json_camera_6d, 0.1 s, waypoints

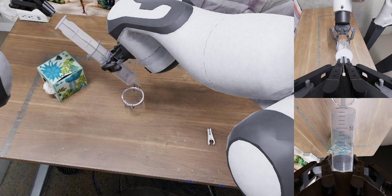R -117 -116 844, -66 24 71, -28 80 -53, 46. L -268 -238 740, 67 56 48, -28 80 -53, 1. Camera 885, 0 -55 -83
{"right": {"position": [-0.117, -0.116, 0.844], "rotation": [0.693, 0.556, 0.460, -0.284, 0.796, -0.534], "gripper": 0.046}, "left": {"position": [-0.268, -0.238, 0.740], "rotation": [0.685, -0.219, -0.695, -0.285, 0.798, -0.532], "gripper": 0.001}}

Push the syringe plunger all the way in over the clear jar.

{"right": {"position": [-0.119, -0.119, 0.843], "rotation": [0.694, 0.554, 0.459, -0.284, 0.798, -0.532], "gripper": 0.006}, "left": {"position": [-0.269, -0.240, 0.740], "rotation": [0.687, -0.220, -0.692, -0.284, 0.796, -0.535], "gripper": 0.000}}
